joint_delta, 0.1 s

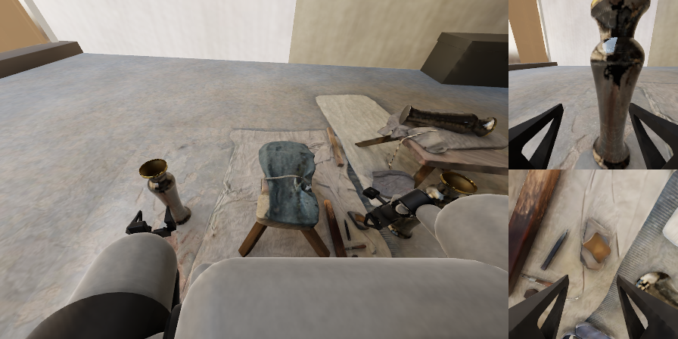R joints 10 53 4 -102 1 52 -47, 423 -426 73, 20 9 -97, 45 -89 1, 66. L joints 37 14 25 -95 24 -39 -19, 402 414 169, 96 22 18, 23 -97 0, 90. Torso joints 19. Base. Camera 64 60 731, 70 0 -71, 0 -100 1

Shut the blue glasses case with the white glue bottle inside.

R480550452512471467450499 L500500500500500500500501 B500500500
